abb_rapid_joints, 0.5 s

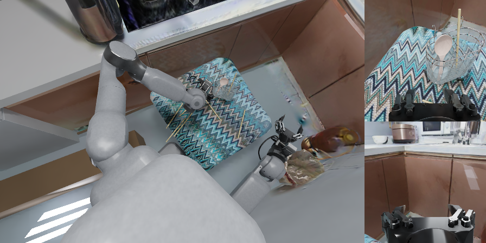R joints -56 82 29 97 5 -27 -7, 657 -198 274, 95 14 -27, 15 -99 0, 88. L joints -5 -41 73 -102 -114 1 -58, 532 227 134, 58 11 -81, 14 -99 -4, 55. Camera 100 9 1148, 19 19 -96, 71 -71 0
T_ROB_R: MoveAbsJ [-56.4,82.4,29.2,97.0,5.0,-26.6,-7.5], vmax, fine, tool0;
T_ROB_R: g_MoveTo 87.8;
T_ROB_L: MoveAbsJ [-5.5,-41.1,73.5,-102.4,-113.9,0.8,-58.0], vmax, fine, tool0;
T_ROB_L: g_MoveTo 54.7;

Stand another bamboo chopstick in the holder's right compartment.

T_ROB_L: MoveAbsJ [-5.9,-40.2,74.4,-93.9,-119.7,14.6,-47.6], vmax, fine, tool0;
T_ROB_L: g_MoveTo 54.9;
